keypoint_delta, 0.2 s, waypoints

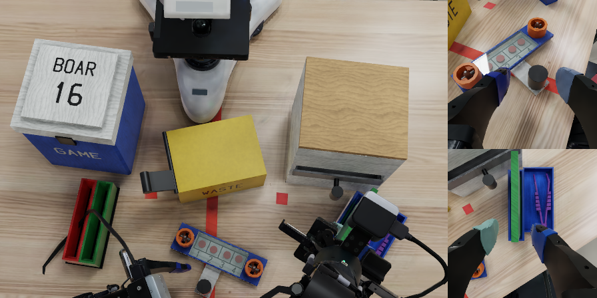R 167 745 131, 33 81 49, 82 0 -57, 33. L -46 854 82, 85 40 35, 37 1 -93, 45. Camera 903, 0 94 33, 100 0 0

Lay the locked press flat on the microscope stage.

R500502499496501503503501497 L501502496499501498500502498
